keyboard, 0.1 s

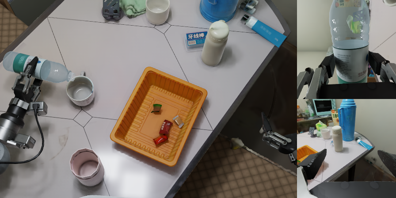R 332 905 349, -17 26 95, 98 0 18, 100. L -319 1008 528, 30 1 95, 7 100 -3, 57. Camera 1132, 0 92 38, 100 0 0

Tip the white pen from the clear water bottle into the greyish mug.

L> a1 x16
